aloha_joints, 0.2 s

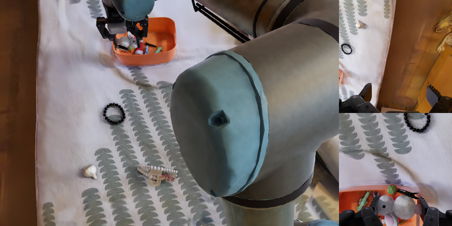R joints 94 -58 80 -112 -91 25, 678 -88 124, 0 0 -100, 35 94 0, 63. L joints 72 -126 111 -103 -82 -14, 375 321 430, 48 1 -88, 1 100 2, 88. Camera 144 3 760, 39 -17 -91, -39 -92 0
[1.265, -2.200, 1.938, -1.794, -1.426, -0.244, 1.00, 1.632, -1.020, 1.389, -1.948, -1.580, 0.431, 0.72]

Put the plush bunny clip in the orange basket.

[1.265, -2.200, 1.938, -1.794, -1.426, -0.244, 1.00, 1.595, -0.968, 1.307, -1.916, -1.579, 0.394, 0.26]
